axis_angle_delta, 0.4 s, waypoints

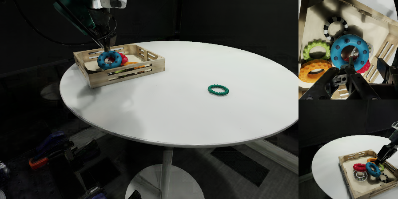R 463 283 111, 22 45 -87, -15 89 42, 49. Camera 166 -323 274, 55 65 -53, 75 -66 -2

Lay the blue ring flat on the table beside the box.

position: 1.5 3.5 -5.0; rotation: 0.13 -0.76 0.64 2.4; gripper: 4.9
